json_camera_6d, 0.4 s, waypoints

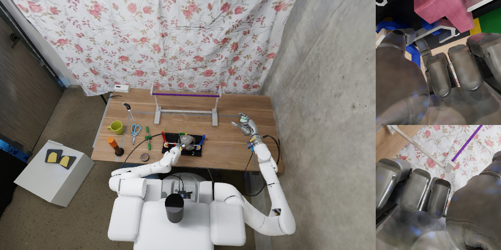R 302 -28 1261, -84 -26 47, -53 53 -66, 95, tips -76 -108 235, -75 -223 234, -29 -143 139, -8 -144 134, 11 -149 126. L 48 154 1507, 31 42 85, 2 -90 44, 2, tips -56 161 215, -58 172 217, -33 154 124, -12 156 120, 8 162 113. Camera 1420, 0 -51 -86
{"right": {"position": [0.302, -0.028, 1.261], "rotation": [0.080, 0.812, 0.578, -0.533, 0.525, -0.663], "gripper": 0.095, "thumb": [-0.076, -0.108, 0.235], "index": [-0.075, -0.223, 0.234], "middle": [-0.029, -0.143, 0.139], "ring": [-0.008, -0.144, 0.134], "little": [0.011, -0.149, 0.126]}, "left": {"position": [0.048, 0.154, 1.507], "rotation": [-0.950, 0.122, 0.286, 0.016, -0.900, 0.436], "gripper": 0.002, "thumb": [-0.056, 0.161, 0.215], "index": [-0.058, 0.172, 0.217], "middle": [-0.033, 0.154, 0.124], "ring": [-0.012, 0.156, 0.120], "little": [0.008, 0.162, 0.113]}}

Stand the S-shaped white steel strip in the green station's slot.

{"right": {"position": [0.302, -0.028, 1.261], "rotation": [0.081, 0.812, 0.578, -0.533, 0.525, -0.663], "gripper": 0.095, "thumb": [-0.076, -0.108, 0.235], "index": [-0.075, -0.223, 0.234], "middle": [-0.029, -0.143, 0.139], "ring": [-0.008, -0.144, 0.134], "little": [0.011, -0.149, 0.126]}, "left": {"position": [0.047, 0.132, 1.476], "rotation": [-0.962, -0.041, 0.268, 0.133, -0.933, 0.335], "gripper": 0.000, "thumb": [-0.056, 0.160, 0.215], "index": [-0.058, 0.172, 0.217], "middle": [-0.033, 0.154, 0.124], "ring": [-0.012, 0.156, 0.120], "little": [0.008, 0.162, 0.113]}}
